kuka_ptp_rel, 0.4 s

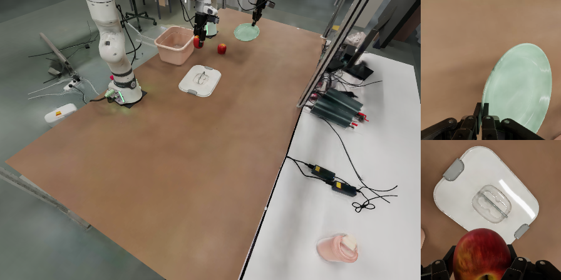R joints 41 4 23 -119 -9 109 17, 243 -96 234, 3 -25 -97, 79 -59 18, 68. L joints 13 -14 -12 -145 -28 124 30, 417 468 205, -5 -37 -93, -16 -91 37, 5. Camera 856 -1156 868, -24 55 -80, 88 47 6

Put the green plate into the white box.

R: PTP_REL {A1 -0.05, A2 0.04, A3 0.00, A4 -0.02, A5 0.01, A6 0.21, A7 -0.15}
R: GRIP(28.0)
L: PTP_REL {A1 -8.34, A2 -14.01, A3 -5.99, A4 -7.41, A5 -7.07, A6 -2.10, A7 -13.42}
L: GRIP(0.0)
